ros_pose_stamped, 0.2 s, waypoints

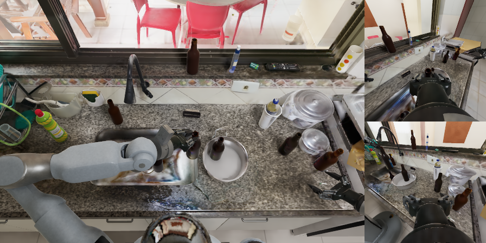R 301 -581 213, 71 41 -57, 49 -87 -1, 102. L 441 -73 329, 53 -62 -58, -76 -65 1, 26. Camera 0 -4 1151, 52 -2 -85, -1 -100 1
right_pose: {position: {x: 0.3012, y: -0.5811, z: 0.2129}, orientation: {x: -0.858, y: -0.224, z: -0.445, w: 0.122}}
right_gripper: {position: 0.1018}
left_pose: {position: {x: 0.4412, y: -0.0726, z: 0.3285}, orientation: {x: 0.808, y: -0.368, z: 0.417, w: 0.196}}
left_gripper: {position: 0.0262}

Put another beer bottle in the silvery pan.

left_pose: {position: {x: 0.4403, y: -0.1069, z: 0.3438}, orientation: {x: 0.802, y: -0.374, z: 0.419, w: 0.201}}
left_gripper: {position: 0.0000}
